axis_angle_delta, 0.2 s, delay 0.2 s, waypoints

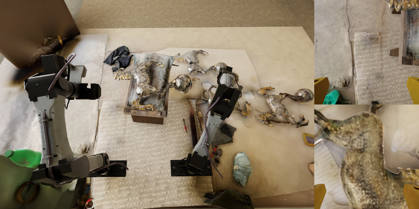R 431 -498 112, -8 -41 -91, -96 28 -4, 94. L 275 259 453, 48 -1 -88, -2 -100 0, 94. Camera -92 -49 1026, 47 0 -88, -1 -100 -1

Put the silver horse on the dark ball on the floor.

right position: -0.1 -2.0 -4.2; rotation: -0.34 -0.02 -0.94 0.3
left position: 0.0 0.0 0.0
